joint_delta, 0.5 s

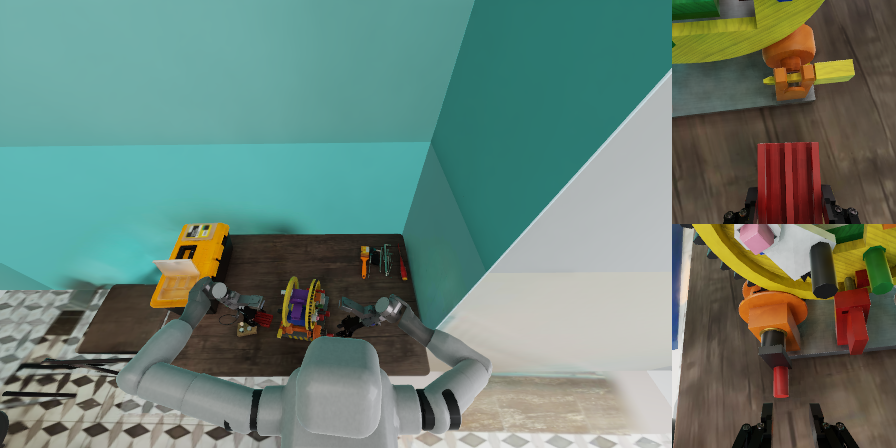R joints 35 49 -60 -110 37 42 41, 296 -3 63, -9 73 -68, 95 -14 -27, 30. L joints -102 76 125 -87 -30 -15 -72, 345 345 79, -13 -48 -87, -97 22 2, 51. Camera -48 -1 1192, 64 1 -77, 0 -100 -1

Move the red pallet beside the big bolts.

L451627486477509582469458
